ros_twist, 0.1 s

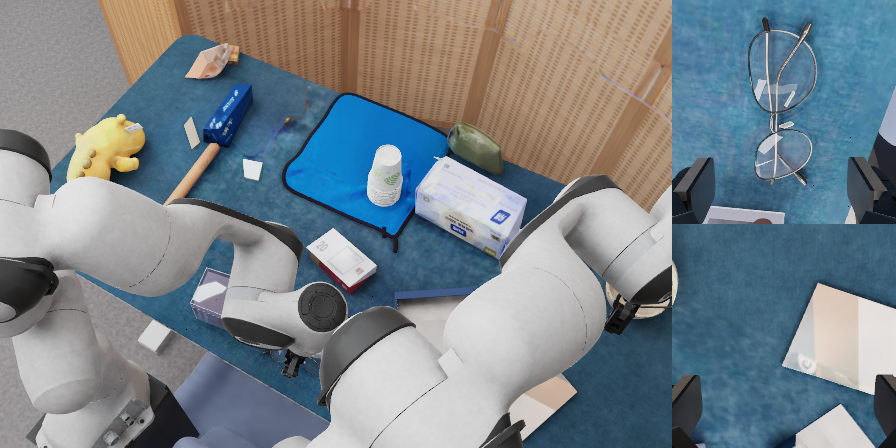R 505 -463 288, 0 -2 -100, -100 3 0, 85. L 237 -17 104, 9 23 -97, -97 -19 -13, 66. Camera -118 -309 1319, 43 26 -86, 52 -86 0

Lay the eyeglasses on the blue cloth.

right_twist: {linear: {x: 0.000, y: 0.000, z: 0.000}, angular: {x: 0.00, y: 0.00, z: 0.00}}
right_gripper: {position: 0.085}
left_twist: {linear: {x: 0.001, y: 0.000, z: -0.050}, angular: {x: 0.00, y: 0.00, z: 0.00}}
left_gripper: {position: 0.050}
